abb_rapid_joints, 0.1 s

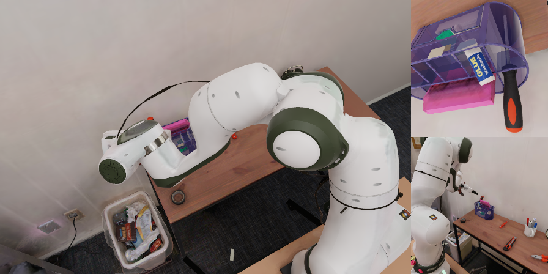R joints 5 30 34 -111 -88 118 -15, 623 266 205, 62 -44 -64, 51 86 -10, 36. Camera 41 357 1031, 47 -25 -85, -47 -88 0
MoveAbsJ [4.9,29.6,34.3,-111.5,-88.0,118.0,-15.0], vmax, fine, tool0;
g_MoveTo 35.5;

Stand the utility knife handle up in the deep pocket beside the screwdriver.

MoveAbsJ [3.1,26.6,34.6,-115.2,-84.6,117.9,-7.0], vmax, fine, tool0;
g_MoveTo 35.3;
